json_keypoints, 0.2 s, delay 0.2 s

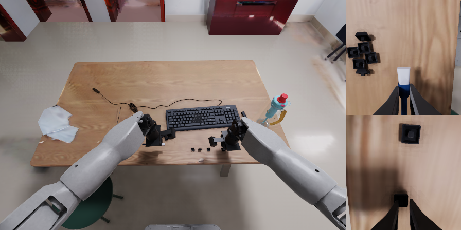R 507 -206 21, -1 10 -100, 99 11 1, 13. L 516 126 60, 0 -25 -97, -100 0 0, 13. Base. Head 0 56. Camera 158 60 842, 56 0 -83, -1 -100 0
{"right": {"points": [507.7, -217.9, 140.9, 490.5, -207.8, 21.4, 523.6, -204.1, 21.6]}, "left": {"points": [515.5, 156.4, 175.7, 499.2, 126.3, 59.5, 531.9, 126.3, 59.5]}, "base": [0.0, 0.0, 0.000], "head": [0.000, 0.971]}

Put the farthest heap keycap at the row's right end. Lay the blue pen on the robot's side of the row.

{"right": {"points": [506.6, -249.7, 206.3, 500.9, -219.6, 88.2, 543.9, -221.3, 93.7]}, "left": {"points": [498.0, 102.2, 173.8, 487.7, 73.3, 57.4, 507.7, 73.4, 57.3]}, "base": [0.0, 0.1, 0.005]}
